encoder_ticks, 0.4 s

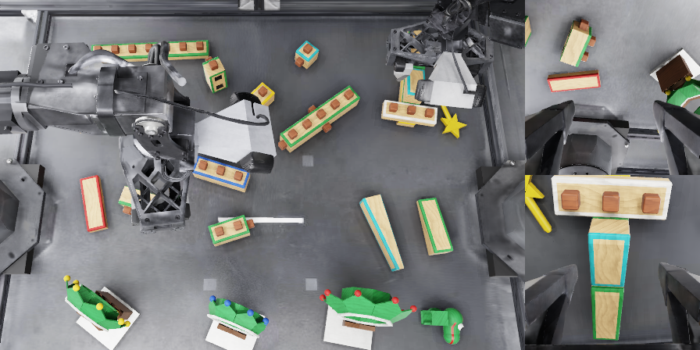R joints -49 -3 34 -2 58 -132, 229 -266 94, 0 -1 -100, 9 100 -1, 56. L joints 1 3 -4 -4 100 -8, -5 124 249, -8 18 -98, -99 -16 5, 56. Camera -156 -1 806, 29 0 -96, 0 -100 0
1491,2016,2434,2025,2712,542,56,2062,2084,2008,2005,3190,1958,56

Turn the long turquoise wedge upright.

1761,1894,2536,2031,2736,684,57,2062,2084,2008,2005,3190,1958,57
